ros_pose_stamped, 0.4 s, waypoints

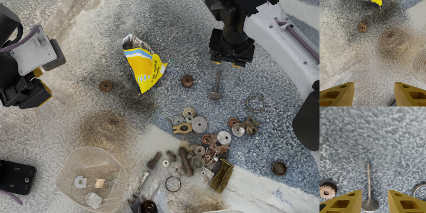R 376 -107 81, 6 -5 -100, -6 -100 4, 26. L 173 263 235, 26 -31 -91, -77 -64 0, 42. Camera -50 -17 842, 34 7 -94, 19 -98 0
right_pose: {position: {x: 0.3761, y: -0.1066, z: 0.0807}, orientation: {x: 0.999, y: -0.029, z: 0.032, w: 0.022}}
right_gripper: {position: 0.0258}
left_pose: {position: {x: 0.1726, y: 0.2632, z: 0.2348}, orientation: {x: 0.886, y: -0.415, z: 0.188, w: 0.087}}
left_gripper: {position: 0.0418}

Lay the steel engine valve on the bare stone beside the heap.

right_pose: {position: {x: 0.3748, y: -0.1002, z: 0.1133}, orientation: {x: 0.998, y: -0.032, z: 0.062, w: 0.007}}
right_gripper: {position: 0.0262}
left_pose: {position: {x: 0.1724, y: 0.2632, z: 0.2349}, orientation: {x: 0.886, y: -0.415, z: 0.188, w: 0.087}}
left_gripper: {position: 0.0422}
